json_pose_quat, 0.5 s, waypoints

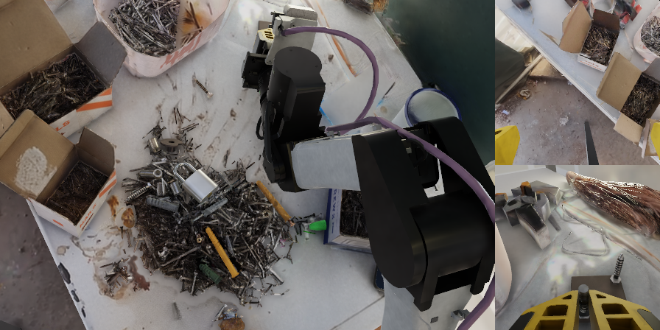R 492 -55 51, 92 25 -29, 26 -97 0, 6. L 275 356 328, 51 2 -86, 2 -100 -1, 94. Camera -3 -7 718, 39 -9 -92, 27 -94 21
{"right": {"position": [0.492, -0.055, 0.051], "rotation": [0.079, -0.796, -0.105, -0.591], "gripper": 0.006}, "left": {"position": [0.275, 0.356, 0.328], "rotation": [0.006, -0.964, -0.008, -0.265], "gripper": 0.094}}

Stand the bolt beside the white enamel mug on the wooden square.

{"right": {"position": [0.492, -0.055, 0.054], "rotation": [0.077, -0.795, -0.105, -0.592], "gripper": 0.001}}
